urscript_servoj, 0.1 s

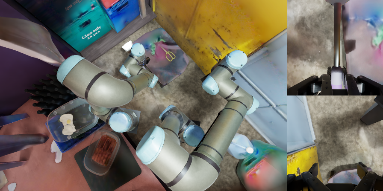R joints 58 -107 131 -115 -90 -69, 352 -269 462, 0 0 -100, -62 79 -1, 85. L joints 67 -73 137 -154 -90 -246, 411 172 270, 0 0 -100, 69 -73 0, 25. Camera 86 10 1391, 10 10 -99, 17 -98 -9
servoj([1.0128, -1.8723, 2.2928, -2.0091, -1.5753, -1.2124]) # right
rq_move(6) # right
servoj([1.1620, -1.2814, 2.3943, -2.6852, -1.5746, -4.2968]) # left
rq_move(182) # left

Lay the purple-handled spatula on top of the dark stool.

rq_move(5) # right
servoj([1.1388, -1.2669, 2.3739, -2.6793, -1.5749, -4.3338]) # left
rq_move(225) # left
